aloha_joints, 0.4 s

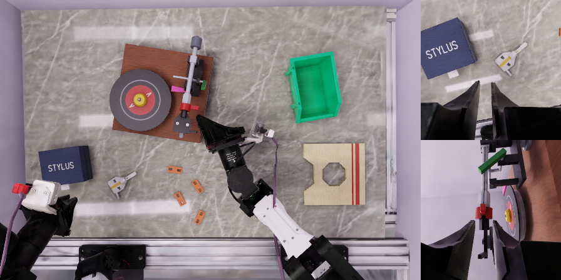R joints 42 114 48 59 22 97, 409 25 141, 93 34 -11, -12 3 -99, 24. L joints 22 54 57 -59 21 28, 216 344 192, 62 -13 -77, -21 -98 0, 14. Camera 359 1 856, 0 1 -100, 0 -100 -1
[0.385, 0.949, 0.995, -1.031, 0.363, 0.482, 0.17, 0.729, 1.991, 0.837, 1.031, 0.385, 1.686, 0.28]

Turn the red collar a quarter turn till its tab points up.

[0.385, 0.949, 0.995, -1.031, 0.363, 0.482, 0.17, 0.718, 2.006, 0.891, 0.980, 0.375, 1.677, 0.28]
